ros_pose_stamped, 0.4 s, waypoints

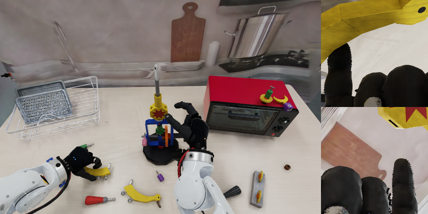R 469 -38 280, 55 79 28, -82 57 1, 35, tips -12 -132 195, -3 -180 191, -4 -127 90, 6 -125 86, 10 -127 69. L 396 264 29, -10 -24 -97, 95 -31 -2, 29, tips -36 131 191, -11 154 171, -11 134 94, -1 132 80, 10 126 67. Camera 95 -10 697, 69 2 -72, 0 -100 -3
right_pose: {position: {x: 0.4687, y: -0.0378, z: 0.2799}, orientation: {x: -0.275, y: 0.535, z: 0.371, w: 0.707}}
right_gripper: {position: 0.0347}
right_thumb: {thumb_x: -0.0117, thumb_y: -0.1315, thumb_z: 0.1948}
right_index: {index_x: -0.0032, index_y: -0.1798, index_z: 0.1910}
right_middle: {middle_x: -0.0038, middle_y: -0.1270, middle_z: 0.0903}
right_ring: {ring_x: 0.0064, ring_y: -0.1253, ring_z: 0.0859}
right_little: {little_x: 0.0103, little_y: -0.1266, little_z: 0.0694}
left_pose: {position: {x: 0.3962, y: 0.2642, z: 0.0292}, orientation: {x: 0.800, y: 0.585, z: -0.112, w: 0.069}}
left_gripper: {position: 0.0286}
left_thumb: {thumb_x: -0.0361, thumb_y: 0.1312, thumb_z: 0.1913}
left_index: {index_x: -0.0107, index_y: 0.1537, index_z: 0.1709}
left_middle: {middle_x: -0.0110, middle_y: 0.1340, middle_z: 0.0944}
left_ring: {ring_x: -0.0013, ring_y: 0.1317, ring_z: 0.0795}
left_little: {little_x: 0.0099, little_y: 0.1256, little_z: 0.0670}

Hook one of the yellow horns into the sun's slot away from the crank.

right_pose: {position: {x: 0.4689, y: -0.0380, z: 0.2800}, orientation: {x: -0.275, y: 0.535, z: 0.371, w: 0.707}}
right_gripper: {position: 0.0368}
right_thumb: {thumb_x: -0.0115, thumb_y: -0.1315, thumb_z: 0.1947}
right_index: {index_x: -0.0030, index_y: -0.1795, index_z: 0.1909}
right_middle: {middle_x: -0.0038, middle_y: -0.1270, middle_z: 0.0902}
right_ring: {ring_x: 0.0063, ring_y: -0.1253, ring_z: 0.0858}
left_pose: {position: {x: 0.4010, y: 0.2630, z: 0.0587}, orientation: {x: 0.802, y: 0.583, z: -0.106, w: 0.078}}
left_gripper: {position: 0.0000}
left_thumb: {thumb_x: -0.0361, thumb_y: 0.1319, thumb_z: 0.1911}
left_index: {index_x: -0.0108, index_y: 0.1539, index_z: 0.1711}
left_ring: {ring_x: -0.0014, ring_y: 0.1318, ring_z: 0.0794}
